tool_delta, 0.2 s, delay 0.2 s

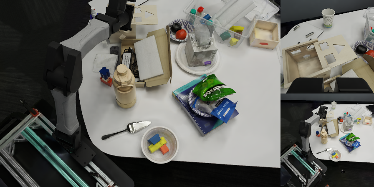R -59 776 713, 28 58 76, 94 1 -34, 0. Camera 978, 0 90 43, 100 1 0

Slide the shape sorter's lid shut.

R532509582500504499501
